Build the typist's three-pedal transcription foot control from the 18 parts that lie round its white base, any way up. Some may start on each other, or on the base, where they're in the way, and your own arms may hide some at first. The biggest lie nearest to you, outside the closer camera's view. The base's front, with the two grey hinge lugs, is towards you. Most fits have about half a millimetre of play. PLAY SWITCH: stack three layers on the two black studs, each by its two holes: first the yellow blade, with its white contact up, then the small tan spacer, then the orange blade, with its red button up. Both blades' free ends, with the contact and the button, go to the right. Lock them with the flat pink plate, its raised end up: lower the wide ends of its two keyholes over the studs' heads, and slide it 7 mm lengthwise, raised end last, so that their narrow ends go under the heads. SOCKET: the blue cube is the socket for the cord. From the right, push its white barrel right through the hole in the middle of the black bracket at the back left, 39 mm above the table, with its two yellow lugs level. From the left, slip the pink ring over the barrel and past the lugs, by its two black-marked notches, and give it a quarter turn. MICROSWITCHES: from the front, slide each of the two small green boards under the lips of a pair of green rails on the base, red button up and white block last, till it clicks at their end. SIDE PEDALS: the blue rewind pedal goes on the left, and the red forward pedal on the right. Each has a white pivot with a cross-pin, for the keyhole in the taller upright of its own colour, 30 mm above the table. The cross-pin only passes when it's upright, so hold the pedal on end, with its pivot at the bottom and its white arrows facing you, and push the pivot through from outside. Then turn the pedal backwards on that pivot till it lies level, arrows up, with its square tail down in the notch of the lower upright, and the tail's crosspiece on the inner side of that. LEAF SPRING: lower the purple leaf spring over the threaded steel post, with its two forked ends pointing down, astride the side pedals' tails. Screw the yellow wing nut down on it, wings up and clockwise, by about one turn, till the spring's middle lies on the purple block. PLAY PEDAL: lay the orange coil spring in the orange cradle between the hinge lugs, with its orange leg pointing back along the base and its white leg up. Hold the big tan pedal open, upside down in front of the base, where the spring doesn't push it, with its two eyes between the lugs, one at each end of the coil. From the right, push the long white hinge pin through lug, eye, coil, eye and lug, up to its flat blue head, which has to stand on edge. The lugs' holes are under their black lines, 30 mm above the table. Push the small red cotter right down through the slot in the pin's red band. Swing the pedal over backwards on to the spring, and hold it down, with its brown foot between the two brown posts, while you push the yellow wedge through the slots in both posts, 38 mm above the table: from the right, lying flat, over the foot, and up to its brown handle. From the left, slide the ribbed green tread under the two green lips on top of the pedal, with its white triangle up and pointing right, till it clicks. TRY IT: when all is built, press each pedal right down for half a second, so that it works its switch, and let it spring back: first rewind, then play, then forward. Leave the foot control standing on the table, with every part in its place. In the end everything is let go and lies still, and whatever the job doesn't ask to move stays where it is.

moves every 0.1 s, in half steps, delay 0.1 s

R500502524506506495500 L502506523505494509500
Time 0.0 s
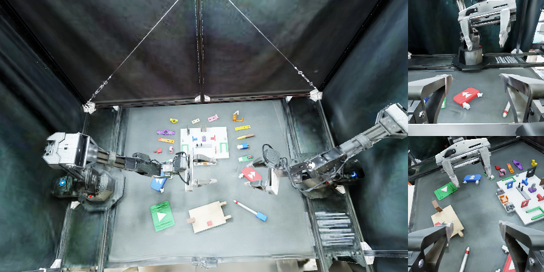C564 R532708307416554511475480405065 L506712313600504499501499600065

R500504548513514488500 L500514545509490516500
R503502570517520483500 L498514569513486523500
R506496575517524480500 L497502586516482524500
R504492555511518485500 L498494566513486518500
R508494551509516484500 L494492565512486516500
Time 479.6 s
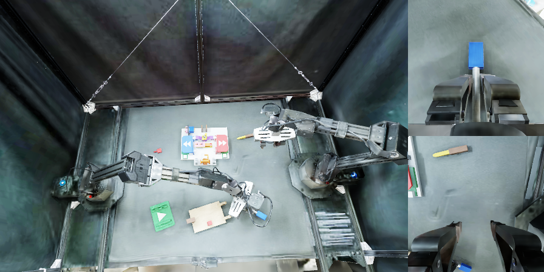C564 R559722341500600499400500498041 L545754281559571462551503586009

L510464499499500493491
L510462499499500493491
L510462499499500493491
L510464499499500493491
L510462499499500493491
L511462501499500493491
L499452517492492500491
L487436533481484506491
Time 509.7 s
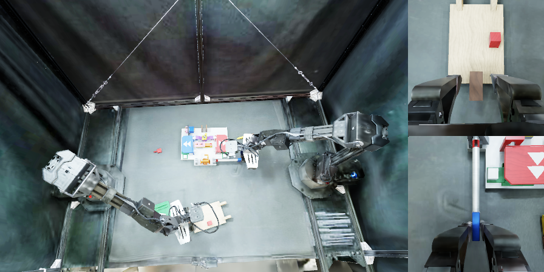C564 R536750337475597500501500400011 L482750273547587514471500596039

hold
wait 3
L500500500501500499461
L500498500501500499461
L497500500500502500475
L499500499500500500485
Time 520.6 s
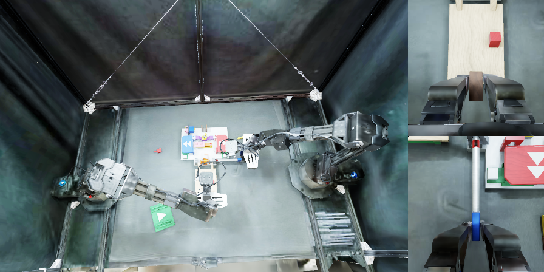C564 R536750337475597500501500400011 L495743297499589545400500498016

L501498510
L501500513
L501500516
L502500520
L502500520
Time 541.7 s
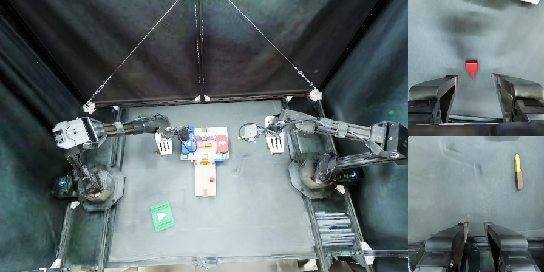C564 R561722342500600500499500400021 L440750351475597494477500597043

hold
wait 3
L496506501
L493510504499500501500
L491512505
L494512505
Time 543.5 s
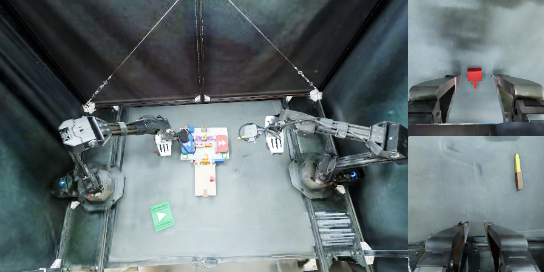C564 R561722342500600500499500400021 L439757352474596493478501597043

L500508500
L500508500
L500508500
L500500500
hold
L500498500
L501496499
L500494500
L503494500
L503494500
L504494502
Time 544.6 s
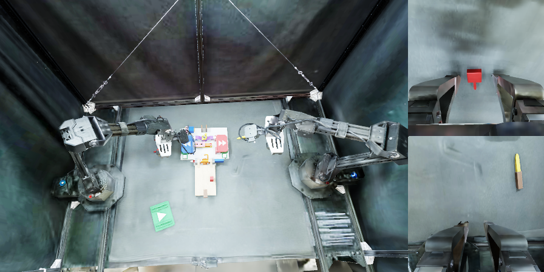C564 R561722342500600500499500400021 L438758352474596493478501597043

L504494502
L504494502
L506496500
L506498500
L504496502501500499460
L504496502501500499460
L506496500500500497471
L506496500500500497482
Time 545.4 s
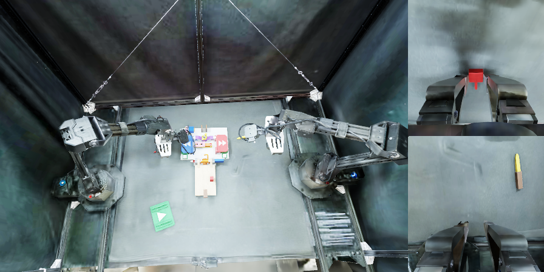C564 R561722342500600500499500400021 L438758352473596493478501597019

L506496500501500499482
L504496502501500499482
L504496502
L506496500
L506492500
L504486502
L506478500
L507468502
L511458503
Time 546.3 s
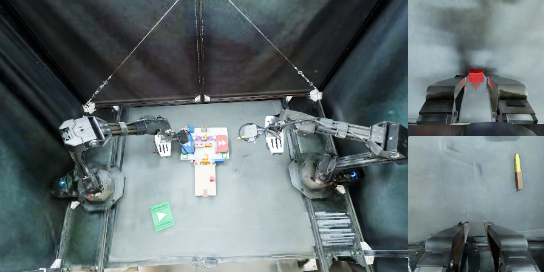C564 R561722342500600500499500400021 L438757352472596493478501597019

L511456503
L511458503
L511462503
L513468502
L511474503
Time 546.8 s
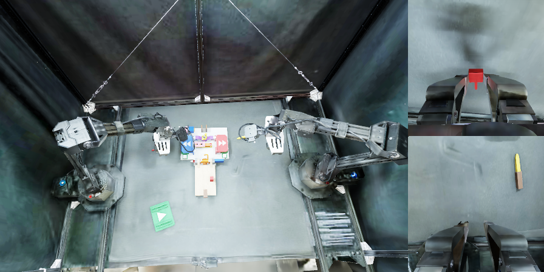C564 R561722342500600500499500400021 L437751352472596493478501597019

L511480503
L511484503
L511486503
L513486502503500495490
L510490502
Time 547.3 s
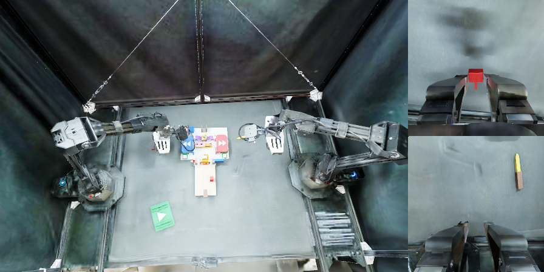C564 R561722342500600500499500400021 L438749352473596493478501597019

L506494500
L504496499
L504496499
L504496499
L504496499
L504496499
L503496500
L503496500
L504498499
L504498499
L503498500
L503498500
hold
L504498499
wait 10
L516492515508500491490
L532484530517498480490
L547474544524498470490
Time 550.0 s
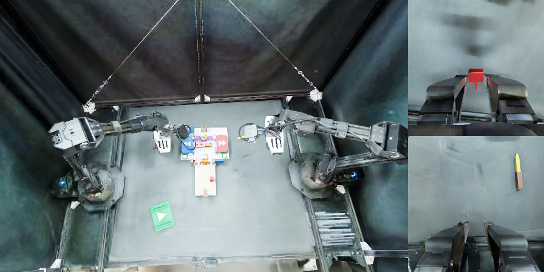C564 R561722342500600500499500400021 L440747353477597496477499597019

L555468550527500465490
L557466551527500465490
L557464551527500465490
L554466551529498463490
L552468550529500463490
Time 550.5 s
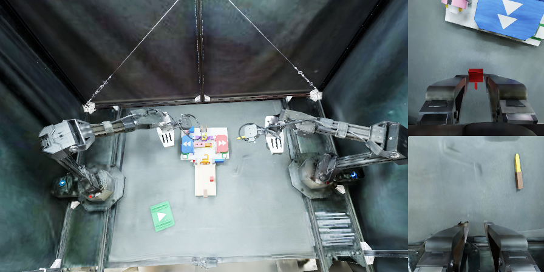C564 R561722342500600500499500400021 L453740363503599516475485596019

L548472545527500465490
L544478541526502466490
L542480535525504465490
L542482529523506463490
L541480522523506463490
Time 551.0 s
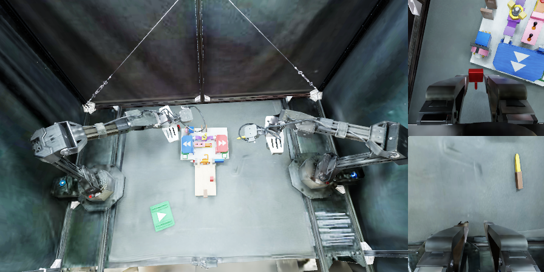C564 R561722342500600500499500400021 L465733372530589535470474592019

L540478518522508462490
L541474509519512461490
L540472502518512460490
L536468495515514460490
L533468489515516463490
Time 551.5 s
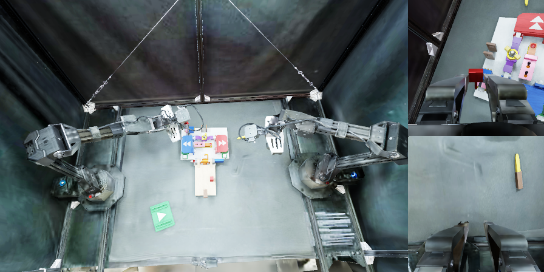C564 R561722342500600500499500400021 L475726374558569543468471590019

L532464482512516462490
L528464478509516462490
L525464467506518462490
L521464460506522462490
L516474448502524463490
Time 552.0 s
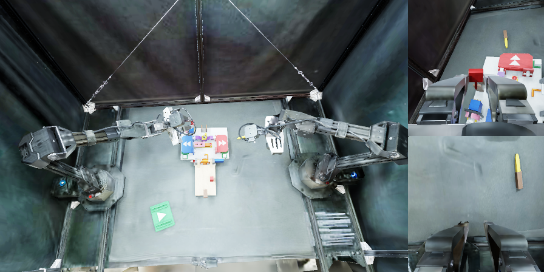C564 R561722342500600500499500400021 L483717367581545538472473592019

L510484443499526466490
L501510435492526473490
L494530433486526478490
L492538449487520488490
L488558460485516498490
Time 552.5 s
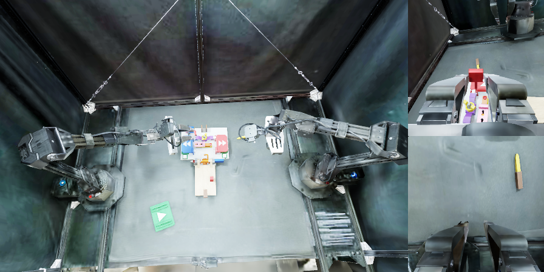C564 R561722342500600500499500400021 L486714352595524518486482597019

L484576464481512503490
L480588459480512505490
L484564474486508505490
L484560476486506505490
L484560476486504505490
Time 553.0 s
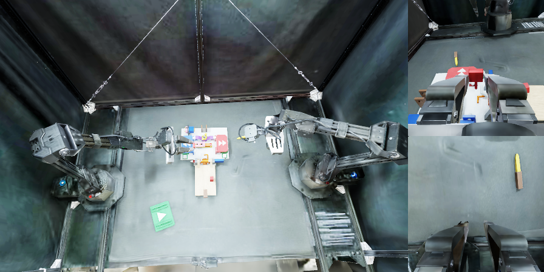C564 R561722342500600500499500400021 L484724344597525506496492600019

L483564475486504505490
L484556476488504505490
L490540485493504504490
L491538490
L493538490
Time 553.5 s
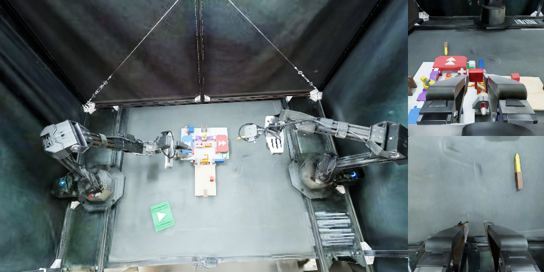C564 R561722342500600500499500400021 L482732340597526501499500600019

L492540491
L492538488
L492534491
L492532491
L492532491
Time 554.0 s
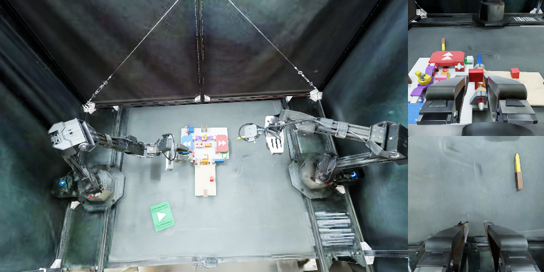C564 R561722342500600500499500400021 L483736339597526501499500600019

L492532491
L491526492
L491522492
L492518494
L492518494
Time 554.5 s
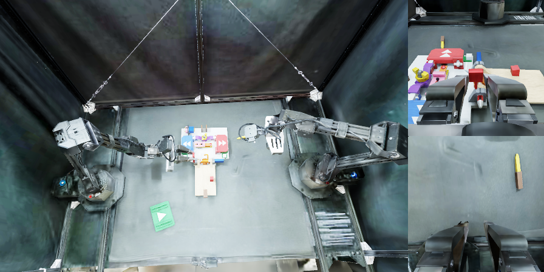C564 R561722342500600500499500400021 L483738339597526501499500600019

L492518494
L491518492
L490518495
L490518495
L490518495
L490518495
L490518495
L490518495
L490518495
L491518492
L490518495
L492514497
L495512497
L495512497
L495512497
L495512497
L496510498
L495512497
L495512497
L495512497
L495510497
L495514494
L492520491
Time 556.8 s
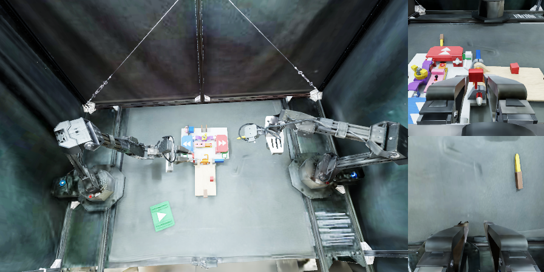C564 R561722342500600500499500400021 L482739338596526501499500600019

L492524485498500504490
L492518488
L493516493
L492516497
L493516495
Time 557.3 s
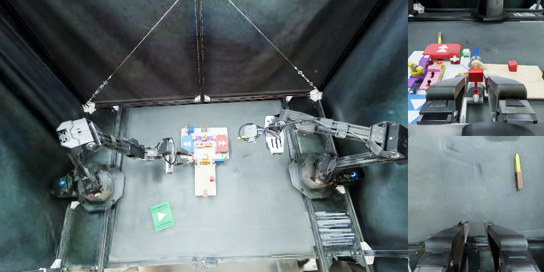C564 R561722342500600500499500400021 L482741337596527501499500600019

L495514497
L495510497
L497506497
L497506497
L499504499
L499504499
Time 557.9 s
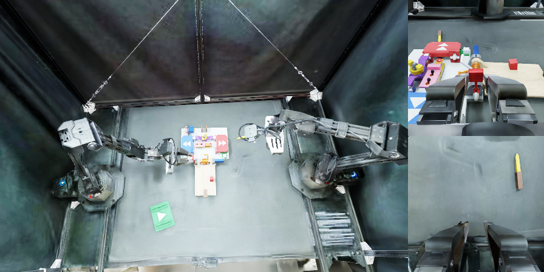C564 R561722342500600500499500400021 L482742337596528501499500600019

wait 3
L496506498
L493512501499498499490
L494512500
L492514500
L493516498
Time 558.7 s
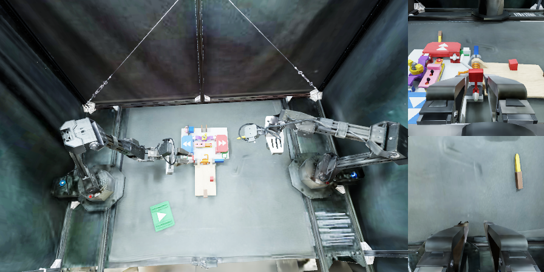C564 R561722342500600500499500400021 L482742337597526501499501600019

L493516498
L493516498
L492516497
L493516498
L492516497
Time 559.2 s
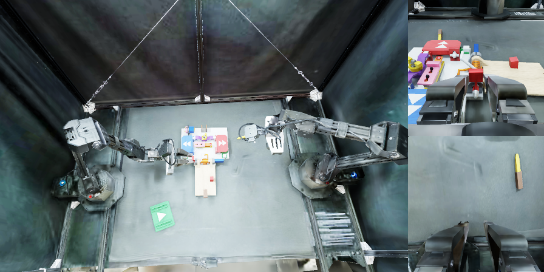C564 R561722342500600500499500400021 L482743337597526501498501600019

L492518497
L494520500
L496520498
L497522500
L497522500
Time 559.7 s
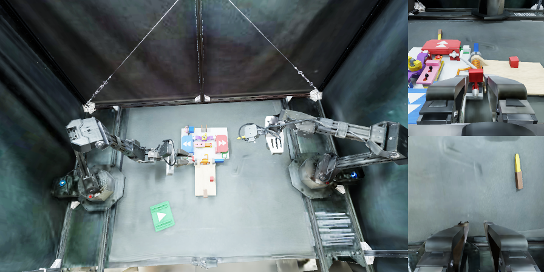C564 R561722342500600500499500400021 L482744337597525501498501600019

L499520501500502503490
L500518500
L500514500
L499512499
L497512497
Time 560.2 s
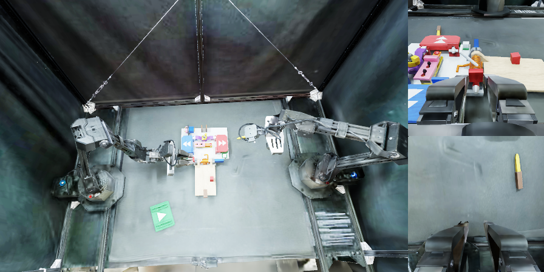C564 R561722342500600500499500400021 L482747337597526501499502600019

L499512499
L500512497
L500512497
L500512497
L499512499
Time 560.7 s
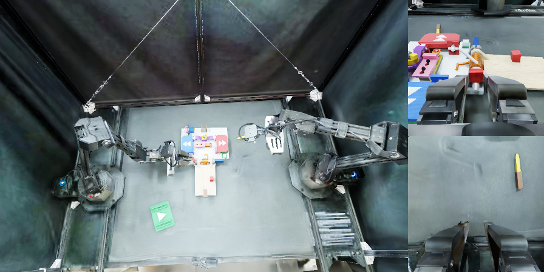C564 R561722342500600500499500400021 L482748337597526501499502600019

L499514496
L500500500500500500490
L500500500
hold
hold
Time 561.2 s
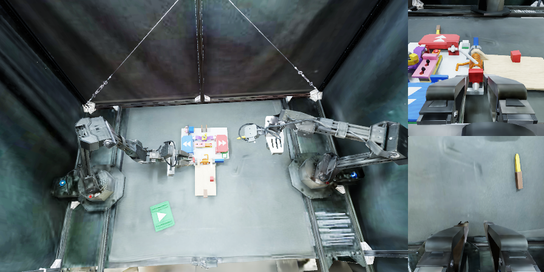C564 R561722342500600500499500400021 L482748337597525501499501600019

hold
hold
L501500501501500499514
L499500501500500500512
L500500500499500499509
hold
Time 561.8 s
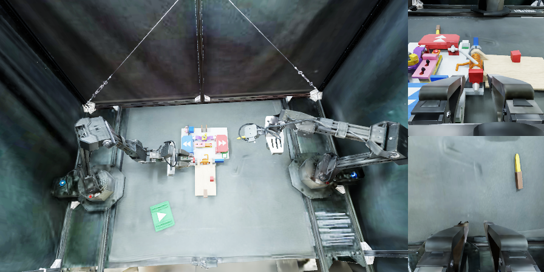C564 R561722342500600500499500400021 L483748337597526501499501600029

hold
hold
L476494503
L452488503
L467466535510492499506
L492446563519486497506
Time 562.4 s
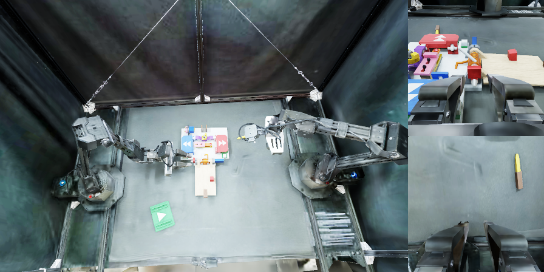C564 R561722342500600500499500400021 L479746337597525500499501600030

L520448571523486498500
L539454570520486498500
L546460566518488500500
L531470544513492499500
L534474544511492501500
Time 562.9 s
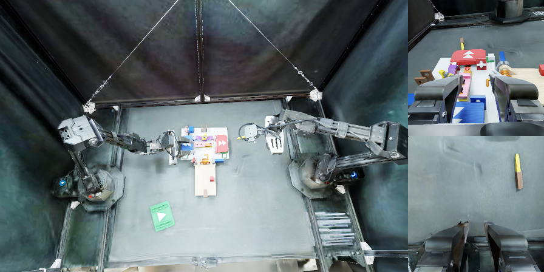C564 R561722342500600500499500400021 L484738350596524512490489599035

L542474553513488502500
L553472562514486504500
L537482539510492502500
L539492538507492505500
L548496548507490507500
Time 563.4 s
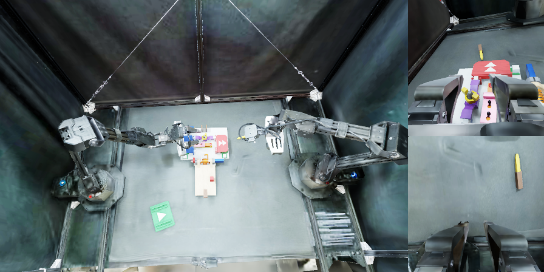C564 R561722342500600500499500400021 L493734361594525522483481597035

L558494558507486510500
L539496538504490507500
L542496538501490507500
L551498545502490509500
L562498555502488511500
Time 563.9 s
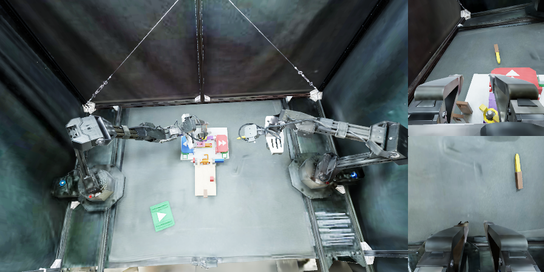C564 R561722342500600500499500400021 L502734372590530531476477594035

L543498536501492507500
L546494531498492507500
L557492537498490510500
L570492542495488512500
L552490526497492508500
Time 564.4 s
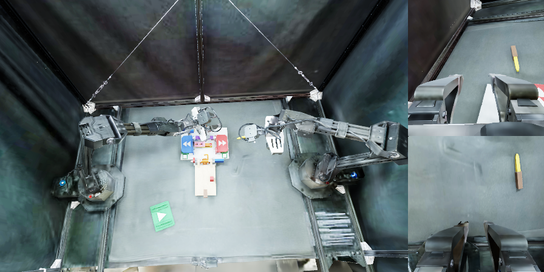C564 R561722342500600500499500400021 L513735382585538538470476592035

L557488519494494508500
L568486519491494511500
L573484518488494511500
L576482501485498510500
L581482489481502512500
